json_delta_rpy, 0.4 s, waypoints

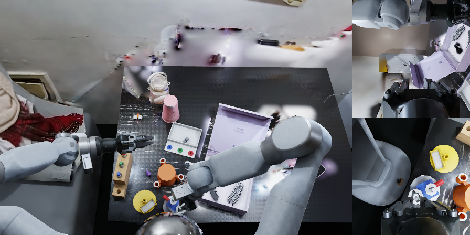R 256 -33 107, -9 20 -98, 91 42 0, 14. L 434 89 338, 24 -95 -19, -10 17 -98, 34. Camera -31 -5 1344, 49 0 -87, 3 -100 1

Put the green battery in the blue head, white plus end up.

{"right": {"position": {"x": 1.3, "y": -1.3, "z": -13.9}, "rotation": {"roll": -0.2, "pitch": -0.1, "yaw": 0.0}, "grip": 0.00}, "left": {"grip": 0.34}}
